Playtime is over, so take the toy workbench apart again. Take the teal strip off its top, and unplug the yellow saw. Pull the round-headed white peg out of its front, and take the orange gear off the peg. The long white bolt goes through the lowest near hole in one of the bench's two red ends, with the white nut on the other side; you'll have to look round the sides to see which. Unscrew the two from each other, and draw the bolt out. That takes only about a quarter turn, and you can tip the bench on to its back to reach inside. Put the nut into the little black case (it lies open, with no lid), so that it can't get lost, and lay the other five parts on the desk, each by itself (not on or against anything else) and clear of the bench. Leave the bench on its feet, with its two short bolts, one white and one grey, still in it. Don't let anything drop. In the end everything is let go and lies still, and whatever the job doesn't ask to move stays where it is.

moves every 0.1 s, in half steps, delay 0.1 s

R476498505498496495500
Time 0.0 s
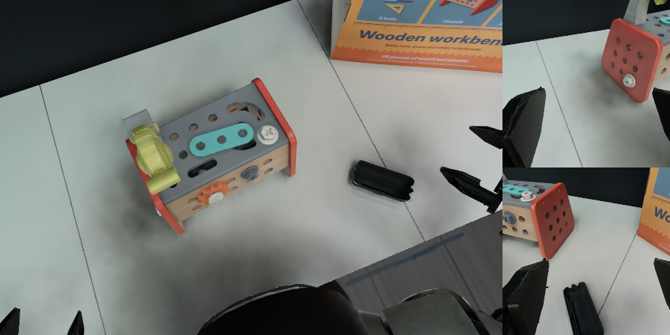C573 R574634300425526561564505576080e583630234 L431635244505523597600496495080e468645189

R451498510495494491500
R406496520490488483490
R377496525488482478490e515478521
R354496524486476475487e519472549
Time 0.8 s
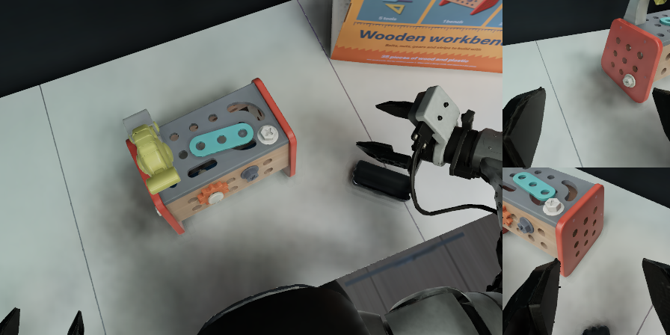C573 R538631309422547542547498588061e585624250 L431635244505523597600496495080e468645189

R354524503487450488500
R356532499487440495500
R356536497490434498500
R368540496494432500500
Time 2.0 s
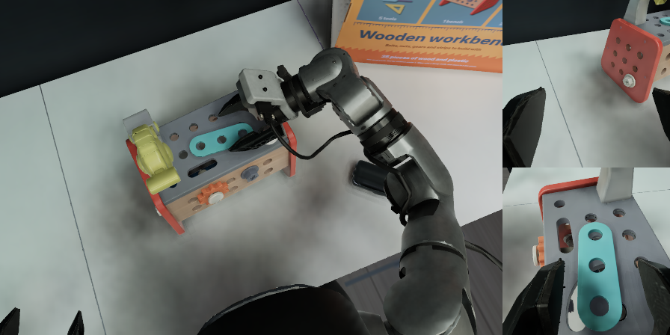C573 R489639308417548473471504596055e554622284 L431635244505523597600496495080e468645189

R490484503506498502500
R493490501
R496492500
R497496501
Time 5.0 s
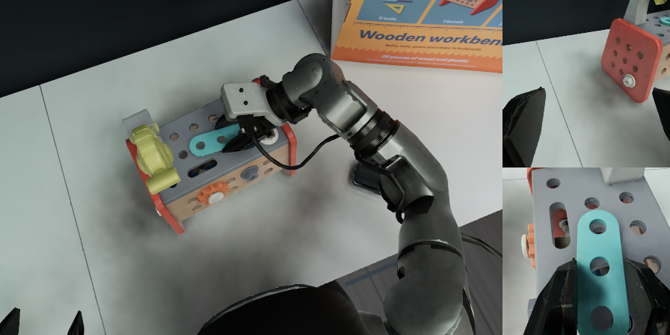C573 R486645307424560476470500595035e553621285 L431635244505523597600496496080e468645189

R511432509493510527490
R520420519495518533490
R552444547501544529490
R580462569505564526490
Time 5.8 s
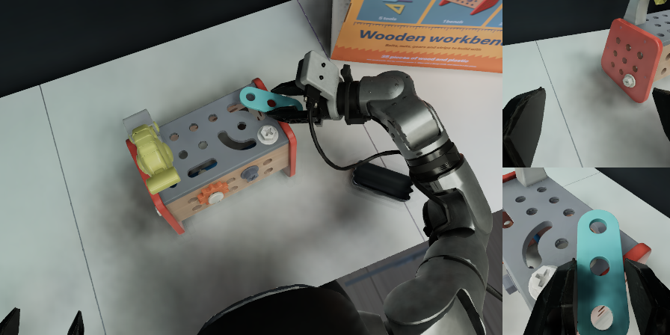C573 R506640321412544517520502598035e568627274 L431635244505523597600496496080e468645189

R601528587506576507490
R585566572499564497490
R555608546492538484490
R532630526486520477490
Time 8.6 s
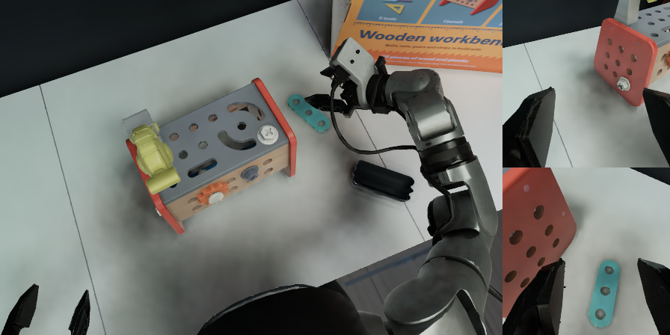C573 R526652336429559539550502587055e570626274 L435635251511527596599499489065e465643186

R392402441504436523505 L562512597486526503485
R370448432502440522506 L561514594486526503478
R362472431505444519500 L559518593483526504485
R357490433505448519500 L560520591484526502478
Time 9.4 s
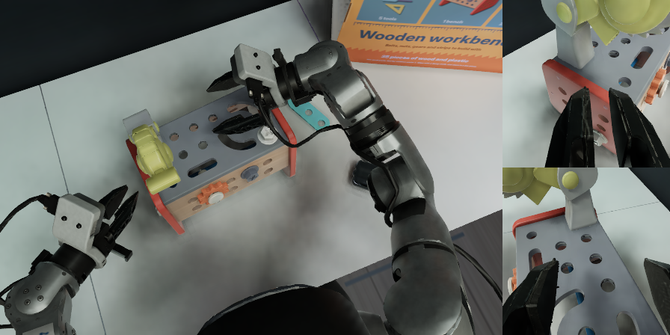C573 R481635314410538480480506598065e548623285 L456635286541539583590501456012e445641213

R432502476507474509500 L507514516493502501500
R465494490506486507500 L496506505
R483490495504492506500 L494500504
R494484500505496504500 L494498504
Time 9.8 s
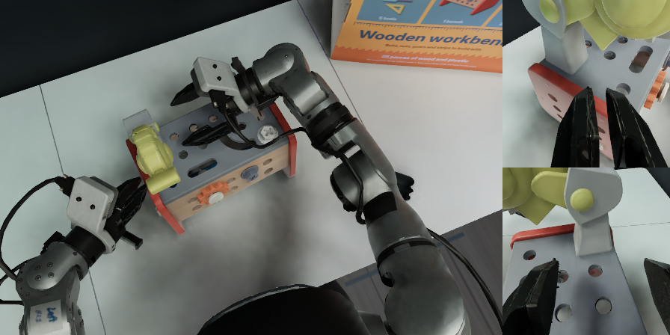C573 R471638311412536469468504595065e536621286 L459638289543542579588498453009e444640217

R493482497505496504500 L494498504
R491480496507496505500 L495498502
R491480496506496507500 L497498503
R493484497505498504500
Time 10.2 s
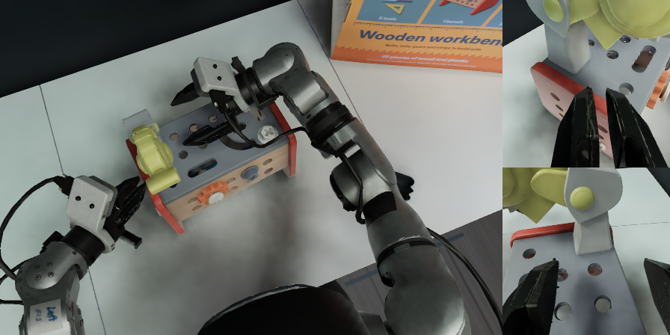C573 R471637311412536469468503595065e536621286 L458638289542543580589499454009e444640217

R494488498
R496492498
R499496502
hold
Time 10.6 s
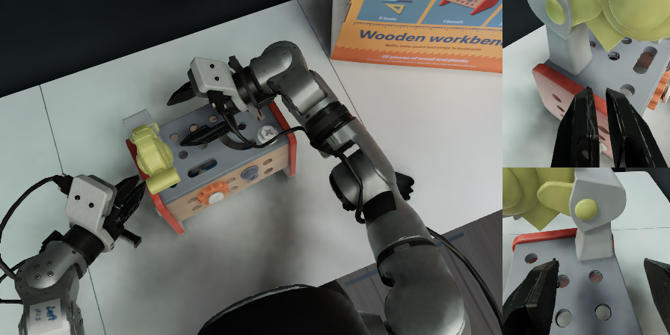C573 R470636310412536468466501594065e536620286 L458637290542543580589499454009e444639217

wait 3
R484504496 L500516506
R468508489 L501530513
R453514483497500501500 L503538514
R449520481 L506536511502500501500
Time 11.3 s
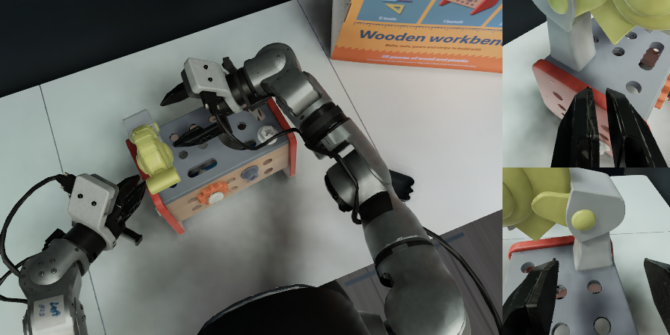C573 R466636309411534468467501594065e534620286 L458641291542543580589499454009e444640217

R455524484 L506522507
R462524487 L506510502
R480518492503498497496 L503510497
R491514496 L503510497
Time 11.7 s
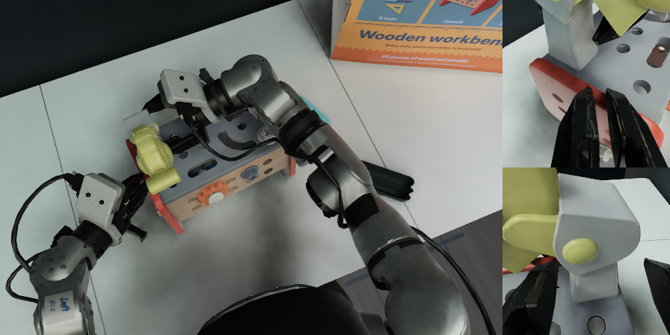C573 R459638307411533468467502594064e528620284 L458643292541542581589502454009e446641216

R499510497503498497491 L503510497
R498508495502498496493 L503510497
R500506496502498496460 L502510496
R502510496500500496460 L502510496
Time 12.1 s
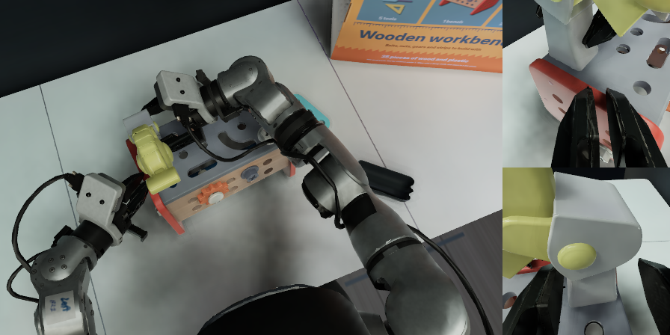C573 R458638307411533468466501594049e527619284 L458643293541541581589502454009e446642216

R500506500502502496460 L502510496
R498506504503504499466 L502508496
R498506504501502498466 L502508496
R498504504501502498466 L502508496
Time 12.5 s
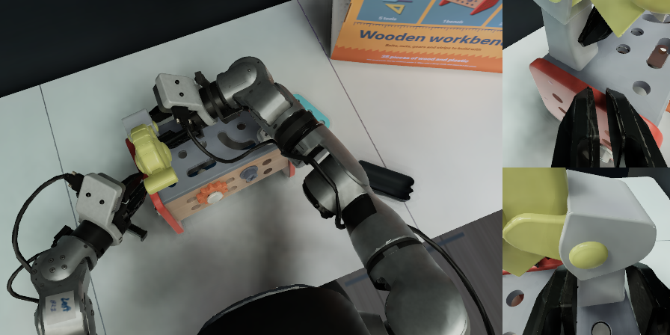C573 R458638306412534467465502594035e527619284 L458643293541541582589503455009e446642216

R501504503 L502508496
R501504503 L504508495
R501504503 L503508497
R501504503 L503508497
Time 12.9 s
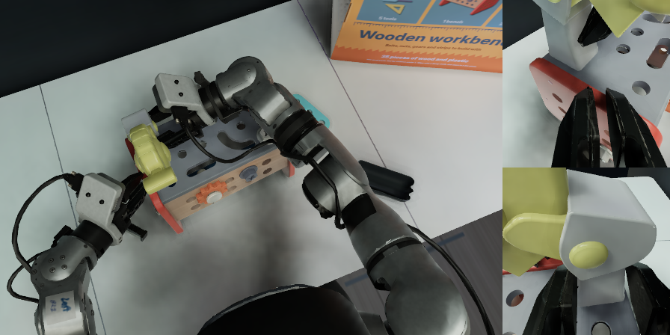C573 R458638306412534467465501594035e527619284 L458643293540541582589503455009e446642216

R501504503 L503508497
R501504503 L503508497
R501504503 L503508497
R501504503 L502508496
R501488503 L503508497
R501474503 L503508497
R501454503 L504508495
R501436503 L502508494
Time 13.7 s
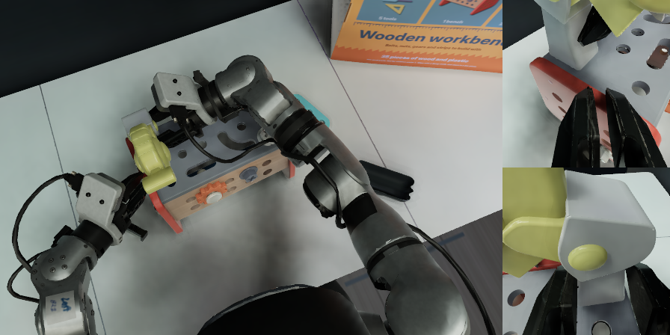C573 R458638306413537468467503594035e528619285 L458643293540541582589503455009e446642216

R525428508501498507490 L502508496
R550436510499496508490 L502508496
R595460515504488502490 L502508494
R627476522509484495490 L502508496
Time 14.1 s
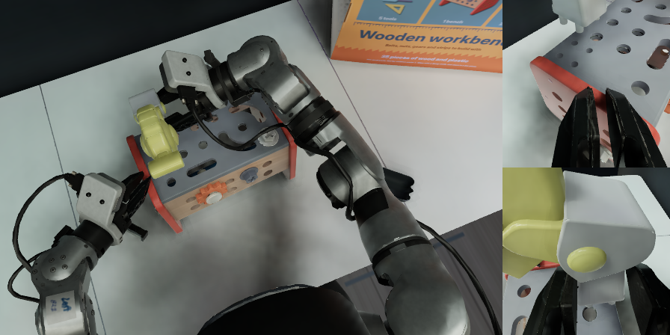C573 R464630310412538472470500595035e533617287 L458643293540541582589503455009e446642216

R654486526530474475490 L499490487
R658492519548460461490 L496472479
R663502519564452444490 L493472448493504501500
R664508517566448439490 L494476426496510505500
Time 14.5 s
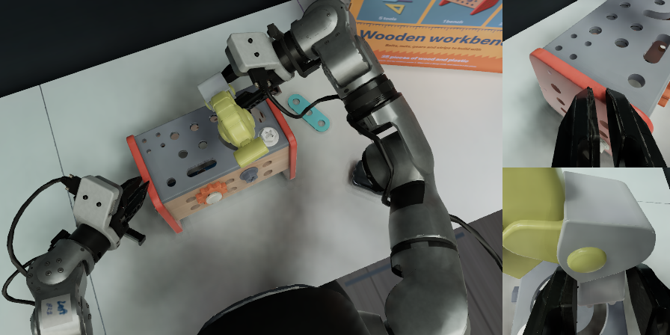C573 R491628317425560473457487589035e546610289 L457643290540545580589499455009e445641215

R665520514563448435490 L519498421489524515516
R668530517561450434490 L544514429482534523516
R671540520557452439490 L566530439479544530523
R668544523557450441490 L574544440477546530515
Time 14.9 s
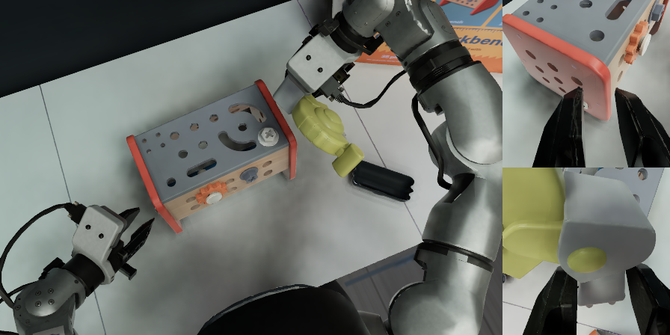C573 R516629321455588485430476567035e556594288 L459644278544555571585501447023e442637207

R659558524551448450490 L573544459504548543523
R657566523544448455490 L569542474530550553516
R655574522539448462490 L556520506569548559516
R656570525539450464490 L546500530592546555509
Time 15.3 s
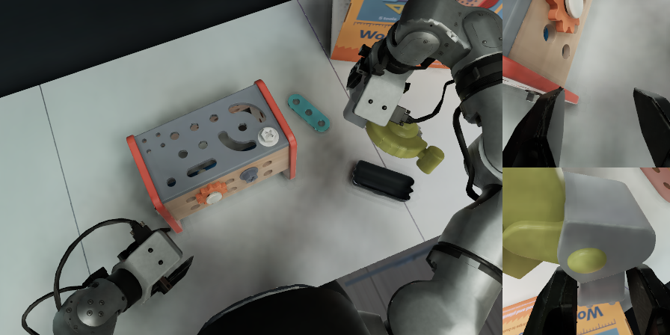C573 R545641326487599510406484531035e566594283 L472655268545569556563520425053e441632201

R655580522534454464490 L539484546607544550510
R653588522533458462490 L534480549612542548506
R616606522527470470490 L537480541607542544509
R573618523524478479490 L539488531599542543506
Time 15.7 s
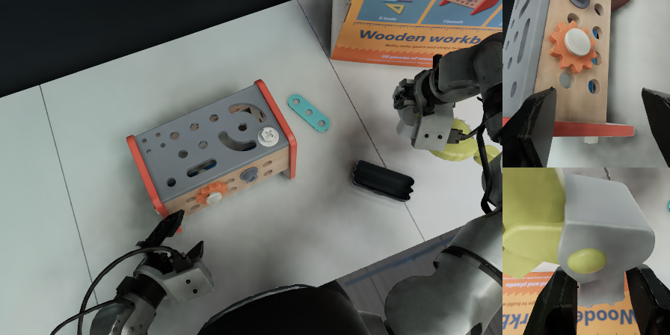C573 R570658328499597525400498503035e571599280 L476655276541541581533576444065e445632193

R532604522517492490490 L537490521579536534506
R526584515510500491490 L530496512558528526500
R527556513507506492490 L521498502531518513500
R531546508506506492490 L514496497516510504500
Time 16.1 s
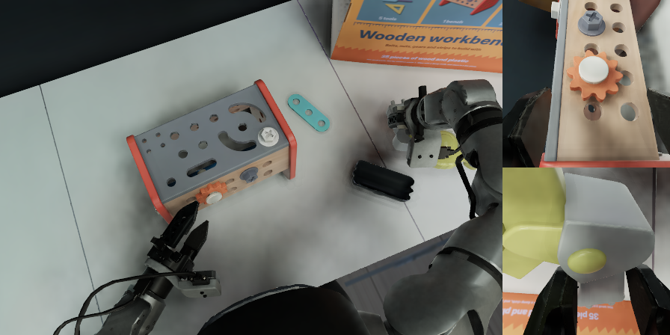C573 R572675329498595531400500493035e572608279 L479654280549515586509597478071e446637197

R533524505504506491490 L510492496505506498500
R532508502504506491490 L509488499503504497500
R532498500501506492490 L509490499
R528498501501506492490 L509490499
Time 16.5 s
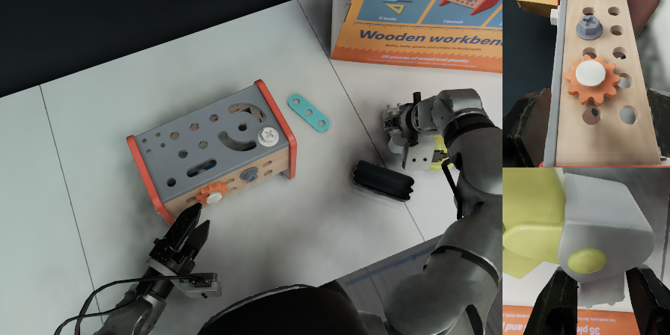C573 R572681330498595533400500493035e570612280 L480655280551512585506598483071e447637197

R530498500501506492490 L507490499
R523496501501506492490 L504490500
R520498499500504494490 L502494501
R515498500 L499496502
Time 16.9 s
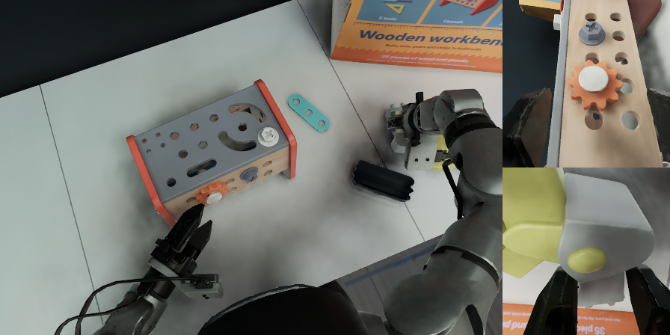C573 R574681330500594533400502494035e570612280 L481654280553511584506598483071e447637198

R509498499
R504500500
hold
R500500500500502500523
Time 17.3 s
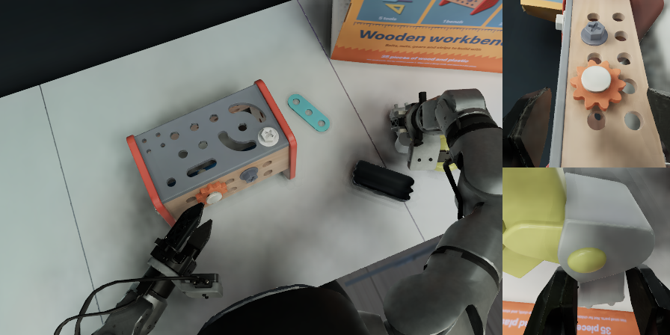C573 R576681330502594533400504495035e570612280 L481654280553510584507598484071e447637198

R498500499500500500523
R498500499500500500520
hold
R500472500
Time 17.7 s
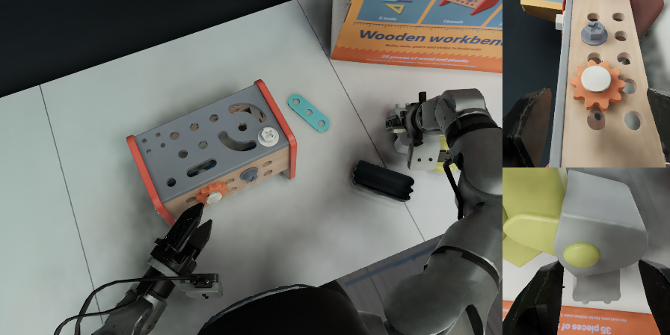C573 R575681330502594533400504495056e570612280 L481654280553510584507598484071e447637198

R500446500
R479414487497500514500
R452398474493500527500
R415418444487498553500
